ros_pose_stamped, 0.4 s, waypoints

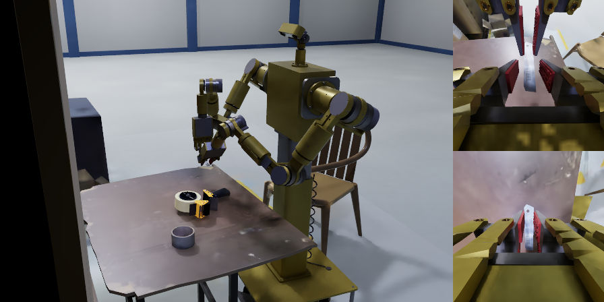R 376 -204 132, -1 0 -100, -100 0 1, 14. L 376 -162 124, -1 -75 -67, -100 1 1, 34. Camera 948 1675 882, -32 -88 -34, -94 34 0
right_pose: {position: {x: 0.3764, y: -0.2045, z: 0.1316}, orientation: {x: 0.708, y: -0.707, z: -0.003, w: 0.000}}
right_gripper: {position: 0.0145}
left_pose: {position: {x: 0.3764, y: -0.1623, z: 0.1243}, orientation: {x: 0.643, y: -0.647, z: 0.285, w: 0.294}}
left_gripper: {position: 0.0337}

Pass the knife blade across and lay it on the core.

right_pose: {position: {x: 0.3765, y: -0.2045, z: 0.1318}, orientation: {x: 0.712, y: -0.702, z: -0.001, w: 0.001}}
right_gripper: {position: 0.0083}
left_pose: {position: {x: 0.3748, y: -0.1641, z: 0.1217}, orientation: {x: 0.642, y: -0.648, z: 0.285, w: 0.294}}
left_gripper: {position: 0.0087}
